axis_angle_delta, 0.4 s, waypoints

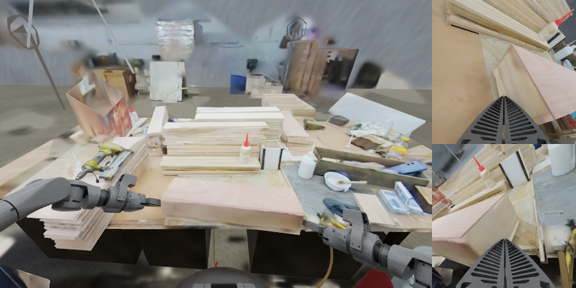R 318 -305 52, 75 45 -48, 18 -84 -51, 0. L 403 254 49, 44 -62 -65, -28 -78 56, 0. Base. Camera -119 24 659, 86 0 -51, 0 -100 0

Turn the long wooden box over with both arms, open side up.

right position: 0.0 0.6 1.0; rotation: 0.87 -0.22 0.44 1.2
left position: -0.2 -0.8 1.0; rotation: -0.91 -0.33 -0.24 1.6
base: 0.0 0.0 0.0
